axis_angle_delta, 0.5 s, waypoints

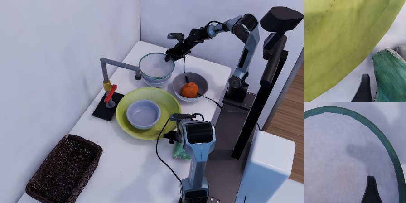R 361 -330 115, 56 9 -83, -49 -76 -42, 45. L 140 58 28, 11 -26 -96, -91 -41 0, 63. Camera -46 754 1186, 27 -57 -78, -90 -43 0

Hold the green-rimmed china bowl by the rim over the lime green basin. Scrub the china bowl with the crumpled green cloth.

right position: 0.1 0.4 -0.6; rotation: 0.05 0.70 0.71 1.3; gripper: 0.0
left position: 0.3 -0.1 -1.4; rotation: 0.91 0.42 0.04 13.5; gripper: 4.1
